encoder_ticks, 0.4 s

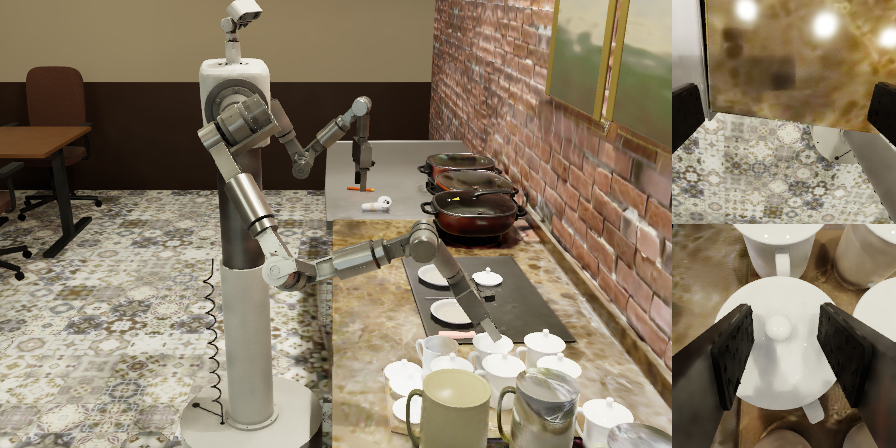R joints 121 -49 -81 -73 38 77 -11, 576 -692 139, 57 -7 -82, -13 -99 0, 36. L joints -118 -89 106 -107 -12 135 -22, 472 415 187, -3 0 -100, 0 -100 0, 94. Torso joints 371. Base. Head -25 49. Camera -22 -2005 922, 15 93 -34, 99 -16 0
3419,1492,1123,1220,2483,2927,1920,36,705,1039,3251,832,1908,3581,1800,94,371,0,0,2048,1763,2601

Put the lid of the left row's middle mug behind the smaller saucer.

3419,1491,1122,1222,2483,2926,1919,29,705,1039,3251,832,1908,3581,1800,94,371,0,0,2048,1765,2601
